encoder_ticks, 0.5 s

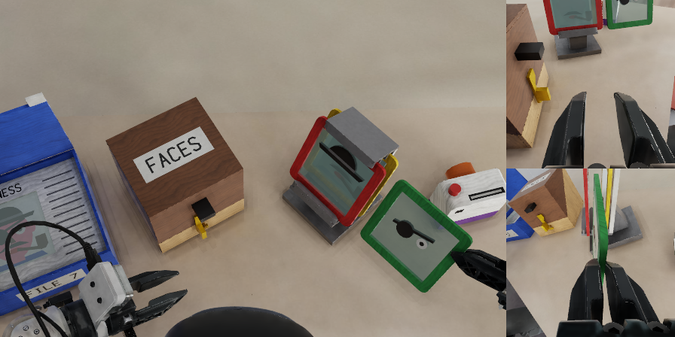R joints 0 -66 -15 14 62 28 68, 269 -247 124, 52 80 -30, 66 -60 -44, 5. L joints 22 65 5 -37 -46 5 -32, 211 105 109, 52 -81 -27, -85 -53 -2, 21. Camera -3 -3 859, 45 3 -89, 7 -100 1
2051,1292,1881,2210,2751,2369,2825,5,2293,2787,2102,1630,1522,2107,1680,21

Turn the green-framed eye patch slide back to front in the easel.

2014,1299,1900,2196,2749,2378,2785,0,2299,2786,2107,1639,1513,2106,1671,22
